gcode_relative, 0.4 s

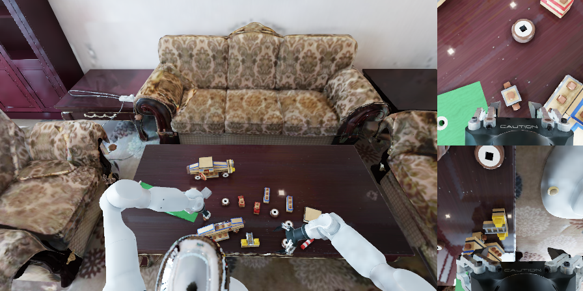R 357 -287 150, 1 71 -71, -100 1 0, 100. L 539 71 67, 25 -11 -96, -64 -77 -8, 49. Camera -81 -59 1262, 70 4 -71, 3 -100 -3

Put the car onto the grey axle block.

T1 G91 G1 X0.0 Y0.0 Z0.0 A0.0 B0.0 C0.0 S101.0
T2 G91 G1 X-9.0 Y-2.1 Z13.7 A5.1 B-1.6 C-28.7 S49.8
